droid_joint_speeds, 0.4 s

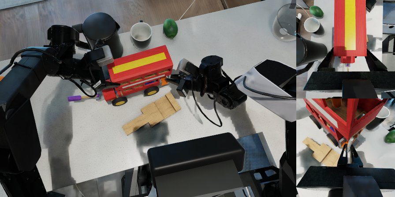R joints 23 122 -48 -53 23 -21, 418 -77 123, 50 69 -53, 80 -60 -4, 8. L joints -16 119 -107 44 -34 62, 430 114 226, 7 -68 -73, -99 -13 2, 76. Camera 169 52 816, 26 -5 -96, -18 -98 0

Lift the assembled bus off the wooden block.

[0.04, 0.26, -0.10, -0.21, -0.15, 0.08, 1.00, 0.10, 0.33, -0.39, 0.21, -0.10, 0.24, 0.65]
